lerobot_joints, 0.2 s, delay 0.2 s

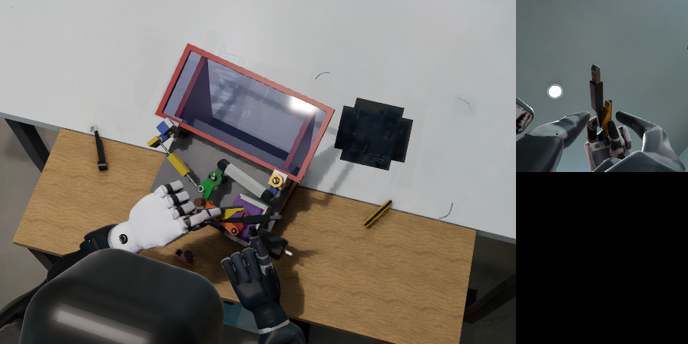R joints -5 -10 35 -16 97 2 3, 350 -24 217, 32 20 92, 74 56 -38, 25, tips 1 90 168, 1 137 181, -12 97 120, -32 101 120, -51 103 119. L joints -18 24 -20 -30 67 -13 18, 349 32 280, 64 -74 -19, -5 -29 96, 10, tips -13 113 154, -13 152 159, 5 116 106, 20 117 104, 41 119 105. Camera -16 -147 1315, 39 13 -91, 31 -95 0
{"right_j1.pos": -5.1, "right_j2.pos": -9.5, "right_j3.pos": 35.1, "right_j4.pos": -16.0, "right_j5.pos": 97.3, "right_j6.pos": 1.8, "right_j7.pos": 2.7, "right_grip.pos": 28, "right_thumb_x.pos": 1.5, "right_thumb_y.pos": 90.4, "right_thumb_z.pos": 167.8, "right_index_x.pos": 1.2, "right_index_y.pos": 136.9, "right_index_z.pos": 181.2, "right_middle_x.pos": -12.0, "right_middle_y.pos": 96.7, "right_middle_z.pos": 120.1, "right_ring_x.pos": -32.1, "right_ring_y.pos": 100.7, "right_ring_z.pos": 119.6, "right_little_x.pos": -50.7, "right_little_y.pos": 103.5, "right_little_z.pos": 118.7, "left_j1.pos": -18.2, "left_j2.pos": 23.5, "left_j3.pos": -20.5, "left_j4.pos": -29.8, "left_j5.pos": 66.5, "left_j6.pos": -12.9, "left_j7.pos": 17.8, "left_grip.pos": 11, "left_thumb_x.pos": -12.8, "left_thumb_y.pos": 112.9, "left_thumb_z.pos": 154.3, "left_index_x.pos": -13.0, "left_index_y.pos": 151.6, "left_index_z.pos": 159.4, "left_middle_x.pos": 4.7, "left_middle_y.pos": 115.9, "left_middle_z.pos": 106.3, "left_ring_x.pos": 20.1, "left_ring_y.pos": 116.5, "left_ring_z.pos": 103.6, "left_little_x.pos": 41.1, "left_little_y.pos": 119.4, "left_little_z.pos": 104.5}

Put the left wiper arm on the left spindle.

{"right_j1.pos": -5.8, "right_j2.pos": -8.4, "right_j3.pos": 35.8, "right_j4.pos": -19.2, "right_j5.pos": 106.5, "right_j6.pos": 4.3, "right_j7.pos": -4.7, "right_grip.pos": 34, "right_thumb_x.pos": 1.4, "right_thumb_y.pos": 90.9, "right_thumb_z.pos": 167.6, "right_index_x.pos": 1.2, "right_index_y.pos": 136.9, "right_index_z.pos": 181.2, "right_middle_x.pos": -12.0, "right_middle_y.pos": 96.7, "right_middle_z.pos": 120.1, "right_ring_x.pos": -32.1, "right_ring_y.pos": 100.7, "right_ring_z.pos": 119.6, "right_little_x.pos": -50.7, "right_little_y.pos": 103.5, "right_little_z.pos": 118.7, "left_j1.pos": -20.0, "left_j2.pos": 28.1, "left_j3.pos": -26.0, "left_j4.pos": -26.7, "left_j5.pos": 81.2, "left_j6.pos": -8.9, "left_j7.pos": 30.7, "left_grip.pos": 0, "left_thumb_x.pos": -12.8, "left_thumb_y.pos": 112.7, "left_thumb_z.pos": 154.4, "left_index_x.pos": -13.0, "left_index_y.pos": 151.7, "left_index_z.pos": 159.5, "left_middle_x.pos": 4.7, "left_middle_y.pos": 115.9, "left_middle_z.pos": 106.3, "left_ring_x.pos": 20.1, "left_ring_y.pos": 116.5, "left_ring_z.pos": 103.6, "left_little_x.pos": 41.1, "left_little_y.pos": 119.4, "left_little_z.pos": 104.5}
